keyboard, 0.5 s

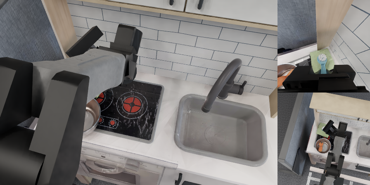R -108 539 399, -54 64 54, 61 -14 78, 18. Camera 648, 0 83 55, 100 0 0

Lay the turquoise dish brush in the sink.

> a2 r2 x13
